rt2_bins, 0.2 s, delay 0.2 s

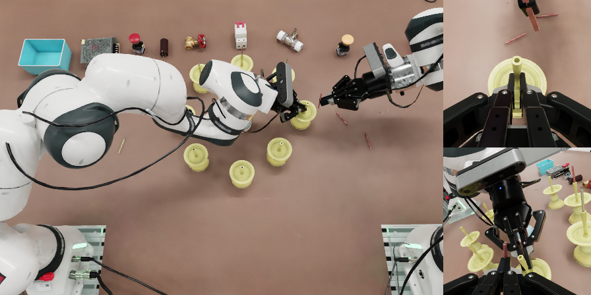R 404 -239 157, -14 89 -42, 92 -4 -39, 3. L 414 -187 93, -1 -79 -61, -100 1 0, 7. Camera -36 21 1051, 32 4 -95, 0 -100 -4

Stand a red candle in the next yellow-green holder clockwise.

0 128 128 128 128 128 127 254 128 128 128 128 128 128 255
